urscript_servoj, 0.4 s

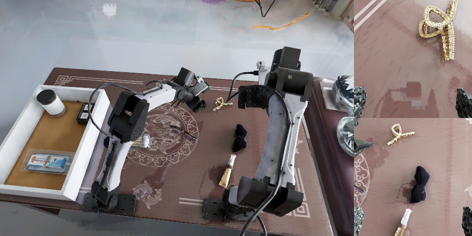R joints -13 77 100 -83 -6 -11, 281 -277 313, 49 -1 -87, -2 -100 0, 94. L joints -31 131 101 -21 17 19, 474 -113 66, 35 -57 -75, -84 -54 2, 86. Camera -158 -44 858, 55 3 -83, 5 -100 -1
servoj([-0.2344, 1.3519, 1.7409, -1.4535, -0.0981, -0.2007]) # right
rq_move(0) # right
servoj([-0.5408, 2.2878, 1.7694, -0.3747, 0.3049, 0.3342]) # left
rq_move(23) # left

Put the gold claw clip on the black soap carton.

servoj([-0.5817, 2.3995, 1.8999, -0.3087, 0.3561, 0.3438]) # left
